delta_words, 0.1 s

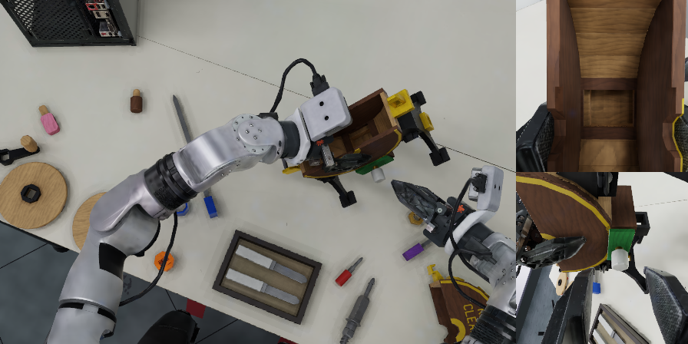R 201 764 221, -61 35 71, 59 80 12, 35. L 136 752 292, 88 43 20, 26 -7 -96, 62. Camera 942, 0 95 30, 100 0 0

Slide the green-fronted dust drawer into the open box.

R right 3 down 3 near 6 tipnear 1 open 1 L right 0 tipaway 0 close 40
